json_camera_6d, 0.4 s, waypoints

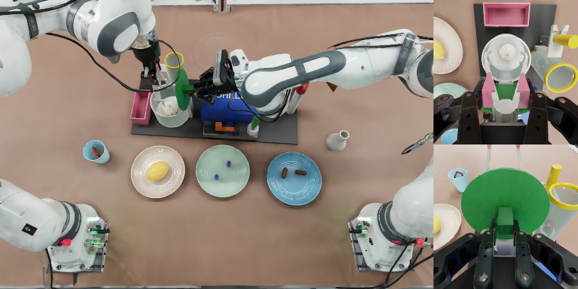R -82 -188 969, -87 11 48, 8 -93 35, 23. L -192 -221 892, 0 34 94, 6 -94 34, 49. Camera 1034, -1 -34 -94
{"right": {"position": [-0.082, -0.188, 0.969], "rotation": [-0.482, -0.341, -0.807, 0.076, -0.934, 0.349], "gripper": 0.023}, "left": {"position": [-0.192, -0.221, 0.892], "rotation": [-0.998, -0.060, 0.022, 0.064, -0.938, 0.341], "gripper": 0.049}}

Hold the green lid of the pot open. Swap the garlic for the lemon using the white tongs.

{"right": {"position": [-0.066, -0.185, 0.971], "rotation": [-0.480, -0.335, -0.811, 0.075, -0.937, 0.342], "gripper": 0.000}, "left": {"position": [-0.181, -0.223, 0.891], "rotation": [-0.997, -0.065, 0.031, 0.072, -0.936, 0.345], "gripper": 0.049}}
